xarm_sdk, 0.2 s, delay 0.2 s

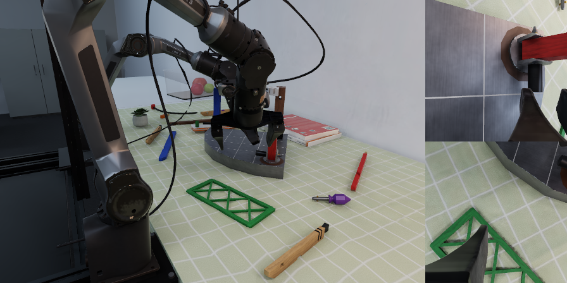R 290 -175 119, 25 42 -87, 91 -41 6, 99. L 380 -83 83, 6 -67 -74, -61 -61 51, 23. Camera -46 -676 337, 42 84 -34, 89 -45 0
right.set_servo_cartesian([289.6, -175.4, 118.8, 176.1, -29.1, 67.4])
right.set_gripper_position(842)
left.set_servo_cartesian([380.5, -83.0, 82.6, 145.5, -26.4, -28.0])
left.set_gripper_position(194)

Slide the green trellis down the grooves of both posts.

right.set_servo_cartesian([253.8, -172.4, 91.0, 176.7, -16.8, 82.6])
right.set_gripper_position(850)
left.set_servo_cartesian([380.4, -83.2, 82.6, 145.5, -26.4, -28.0])
